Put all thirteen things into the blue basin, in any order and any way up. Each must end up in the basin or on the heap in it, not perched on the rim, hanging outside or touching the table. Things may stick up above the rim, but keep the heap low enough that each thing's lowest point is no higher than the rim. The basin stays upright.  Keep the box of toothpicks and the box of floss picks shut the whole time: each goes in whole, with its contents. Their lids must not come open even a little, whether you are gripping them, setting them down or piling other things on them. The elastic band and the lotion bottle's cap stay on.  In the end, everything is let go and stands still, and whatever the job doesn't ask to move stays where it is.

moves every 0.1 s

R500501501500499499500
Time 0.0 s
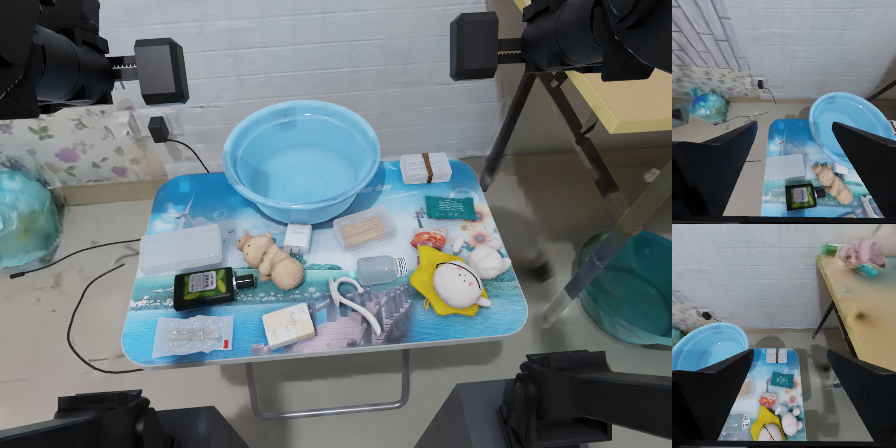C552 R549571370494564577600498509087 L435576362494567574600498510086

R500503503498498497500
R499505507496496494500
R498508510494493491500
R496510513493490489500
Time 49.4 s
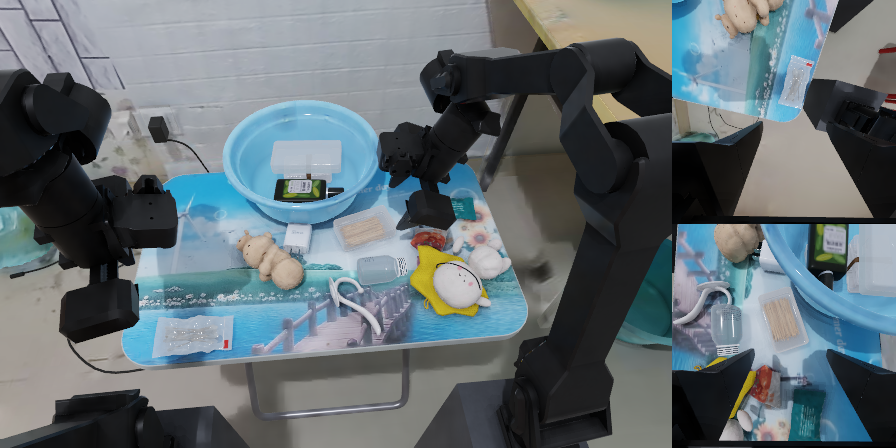C552 R520632362461592498493500600085 L439612312500600497534497406073

hold
hold
hold
R498505501
R495511501
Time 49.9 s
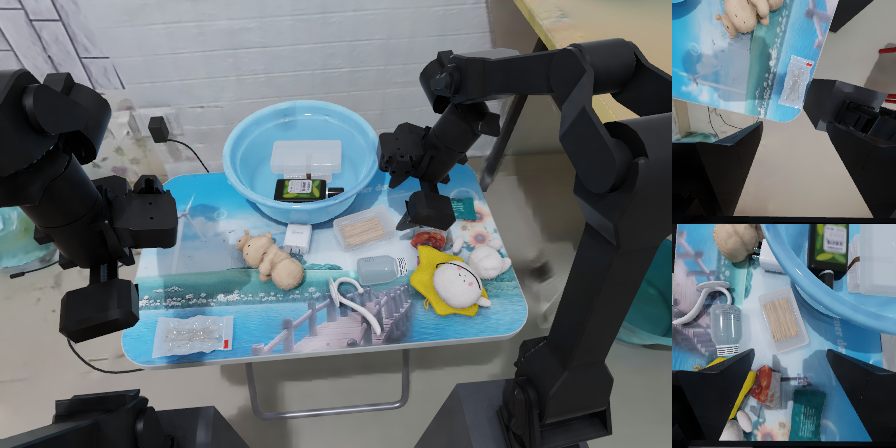C552 R520633362461592498493499600085 L439612312500600497534497406073

R494515500
R494514500
R495514500
R494514499
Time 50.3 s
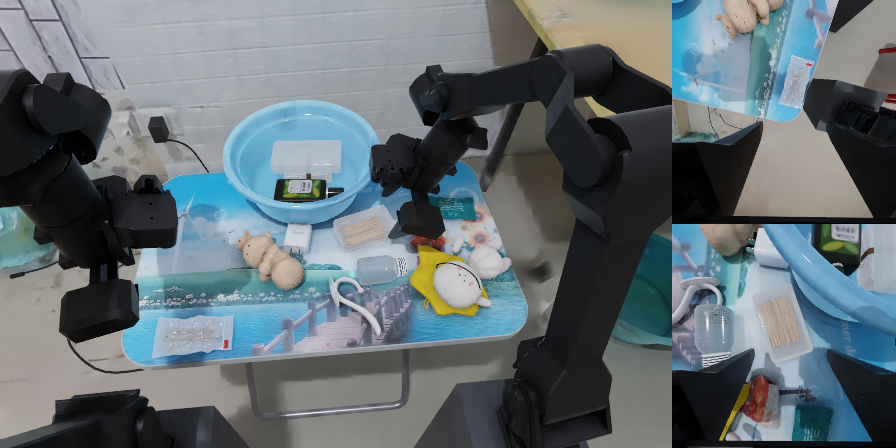C552 R517638362461592498493499600085 L439612312500600497534497406073

R494514500
R494514499
R495510500
R497505499
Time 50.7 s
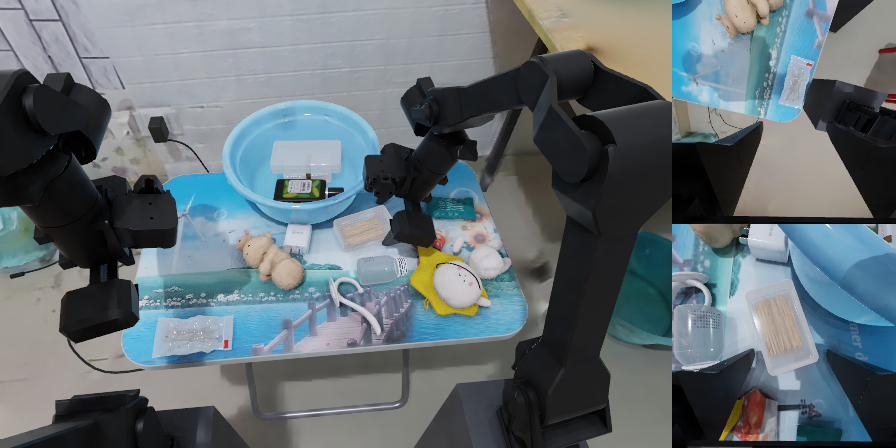C552 R515643362461592498493499600085 L439612312500600497534497406073

hold
R501501497500499500492
R501500494500499500492
R504500492500498500492
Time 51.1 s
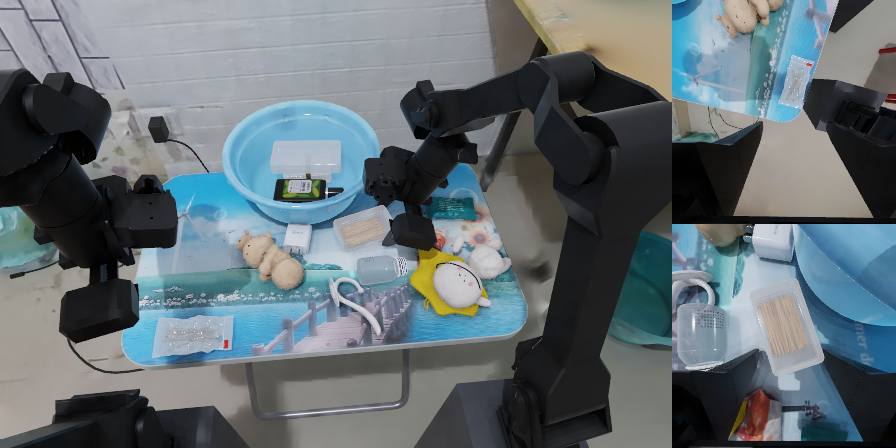C552 R516643361461592497492500600074 L439612312500600497534497406073

R507500491500495500500
R510501491500493500492
R510501492500492500500
R505500496500495500478
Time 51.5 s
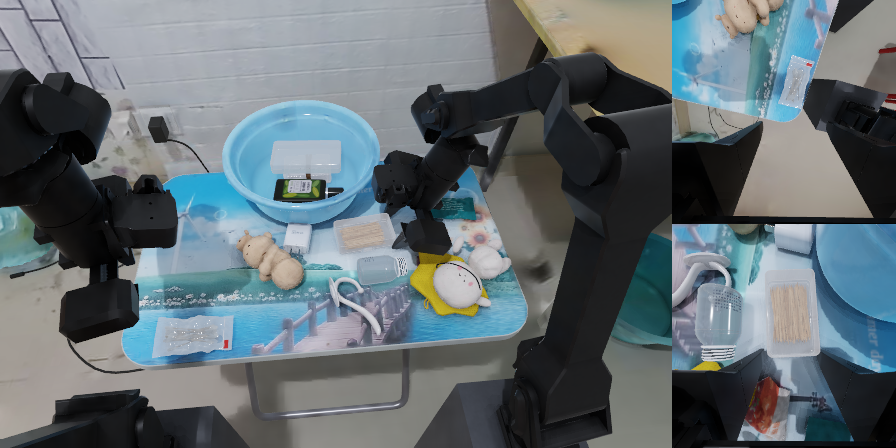C552 R519643358461592494483499599059 L439612312500600497533497406073

R502499499500498500484
R500499501500500500489
R500500500500500500495
R510486499500500500495
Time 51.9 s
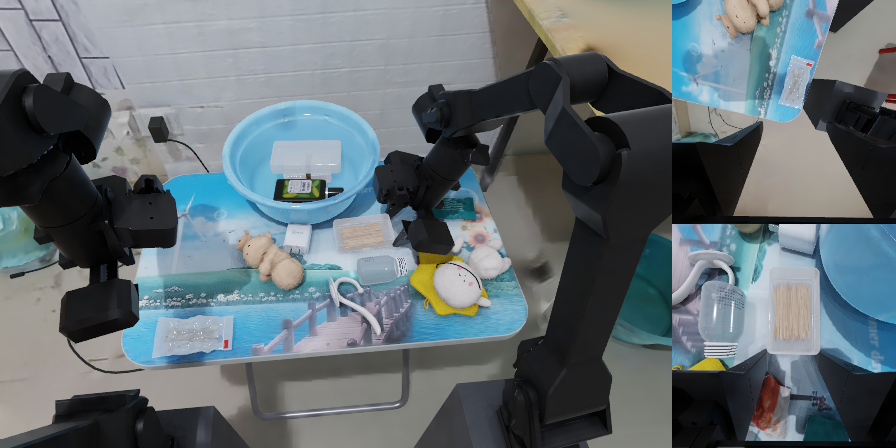C552 R520642358461592494482499598051 L439612312500600497533497406073

R520472497500500500495
R524463498500500500505
R524464496
R524464497
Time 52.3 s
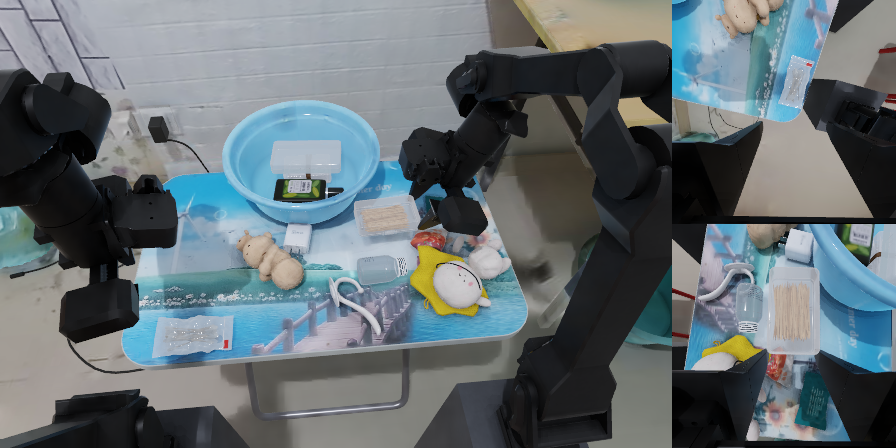C552 R529629357461592493482500598051 L439612312500600497533497406073

R524464496
R502463506502504501500
R480463516504509502500
R481477513503507502500
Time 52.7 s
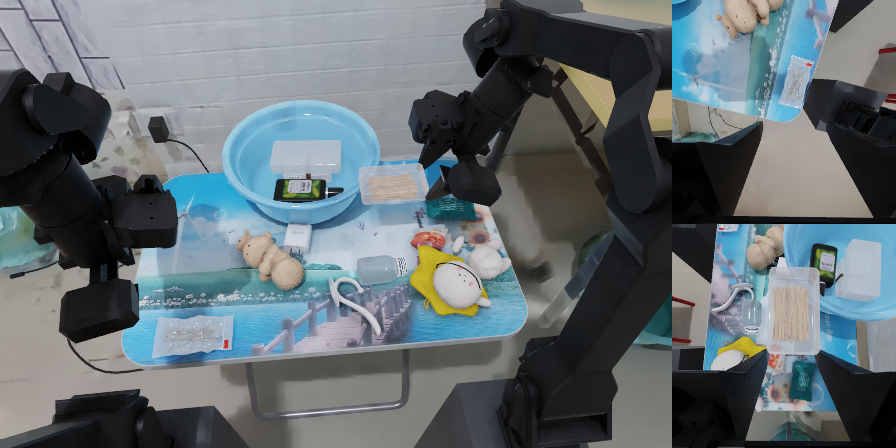C552 R528615360459591499489496599051 L439612312500600497533497406073

R494492504
hold
hold
hold
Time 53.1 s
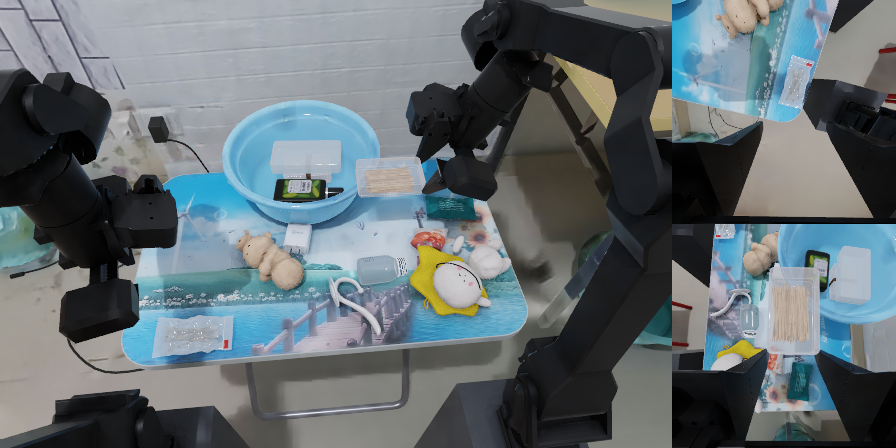C552 R528614361459591500490496599051 L439612312500600497533497406073

hold
R497500503
R492499512500501500500
R483496523501502500500
R474494533502504500500
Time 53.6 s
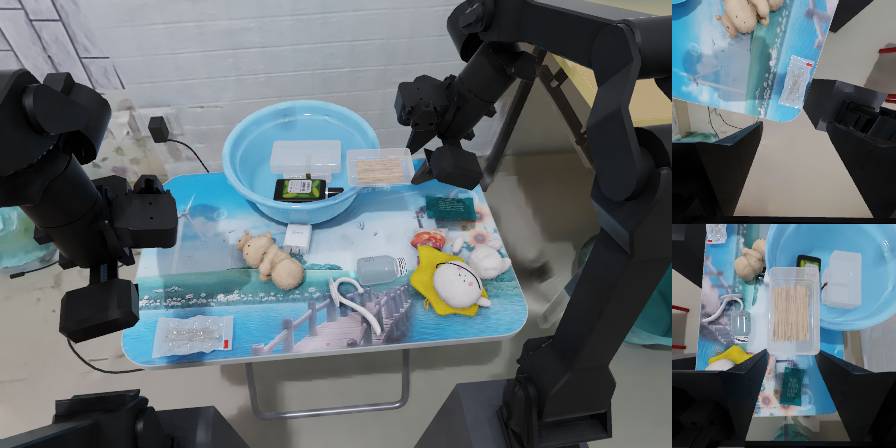C552 R523613367459591501492495600051 L439612312500600497533497406073

R465493539503504500500
R458494541503505501500
R451496540502505502500
R447498536502505502500
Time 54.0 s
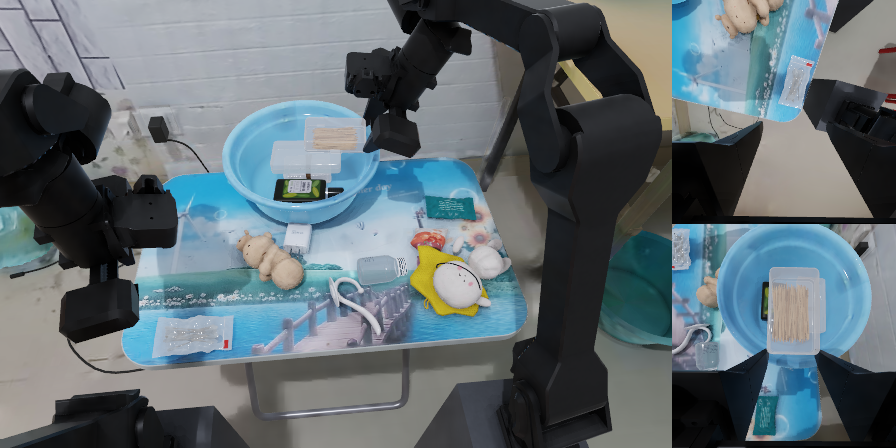C552 R505612382458591506498492600051 L439612312500600497533497406073

R447500531502504503500
R449501525502504503500
R456502518501504503500
R465501512501503503500
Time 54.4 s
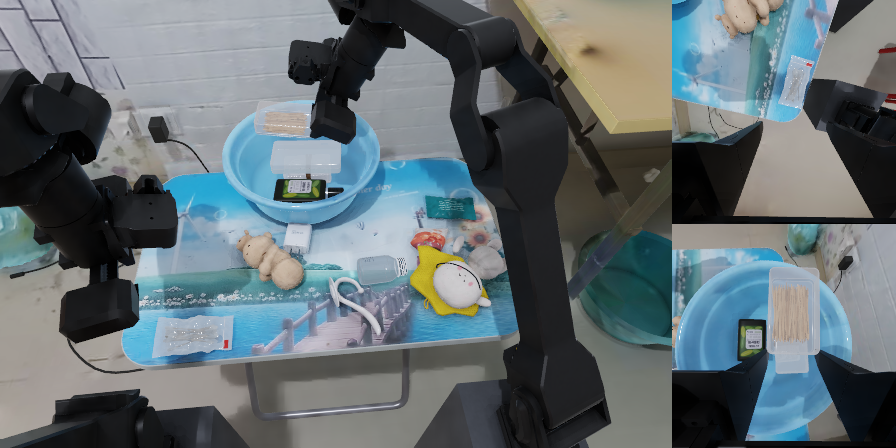C552 R486613390455589510504490599051 L439612312500600497533497406073

R478501507
R492501503
hold
hold
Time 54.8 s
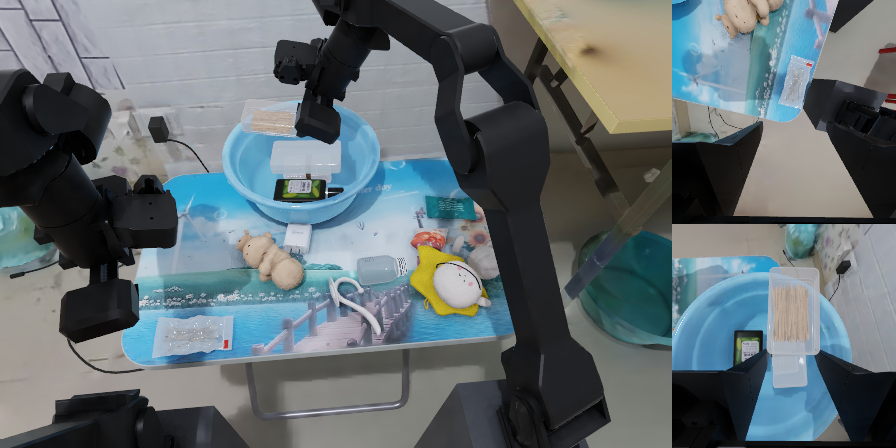C552 R482613392455588511505490599051 L439612312500600497533497406073

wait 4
R500516501497500498500
R500547501492500495500
R500555500490500494500
R500532499494500496500
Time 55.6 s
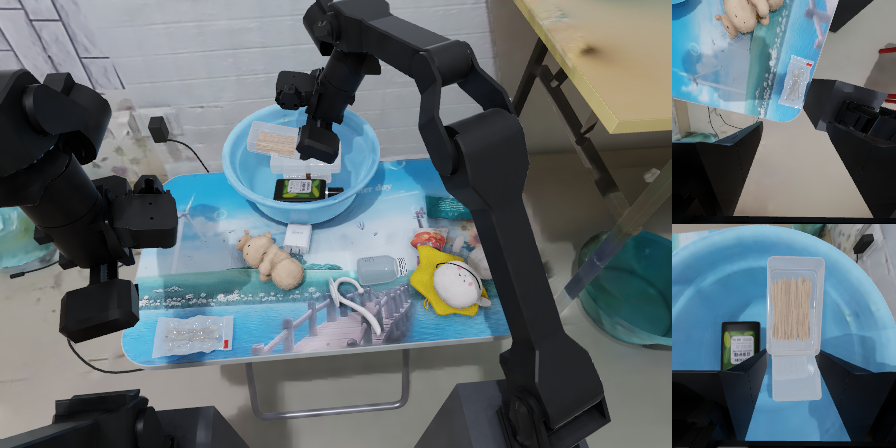C552 R482628392460591503505498600052 L439612312500600497533497406073

R499506500
hold
hold
hold
R500502500
